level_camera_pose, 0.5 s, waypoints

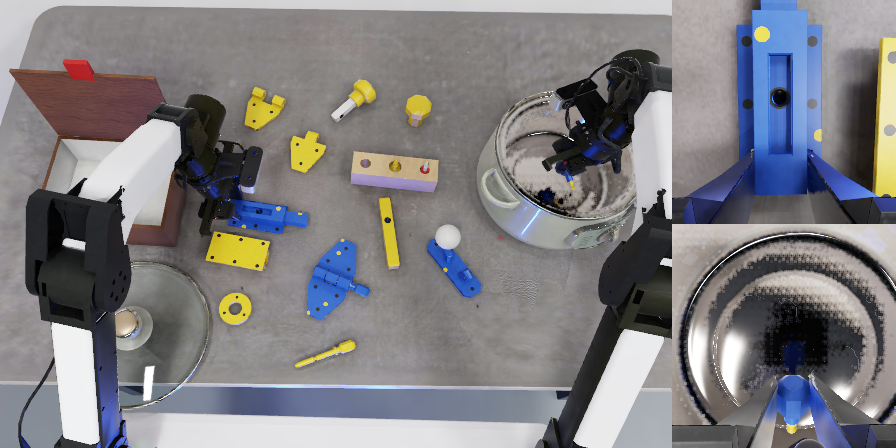R 380 781 456, -10 99 13, 91 4 41, 19. L -164 863 417, 26 96 -4, -17 0 -99, 28. Camera 882, 1 91 41, 100 -1 0
R595695364490599513591504541019 L459716354526596496483500401028

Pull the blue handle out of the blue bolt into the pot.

R595701363490599512591504541000 L458716355526597496483500401000
